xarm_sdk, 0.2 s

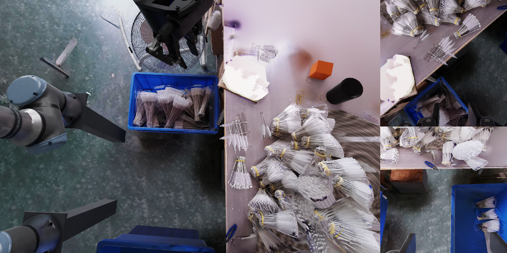R 371 -301 1079, 45 1 -89, 2 -100 0, 87. L 540 261 1091, 32 -14 -93, -62 -78 -10, 38. Camera 555 6 1493, -1 23 -97, 100 4 0
right.set_servo_cartesian([370.6, -300.8, 1079.2, -179.8, -27.0, 1.0])
right.set_gripper_position(843)
left.set_servo_cartesian([540.0, 261.4, 1091.2, -174.1, -20.0, -40.8])
left.set_gripper_position(371)

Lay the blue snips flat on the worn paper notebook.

right.set_gripper_position(850)
left.set_servo_cartesian([630.4, 192.2, 1044.6, -173.7, -15.3, -61.3])
left.set_gripper_position(373)
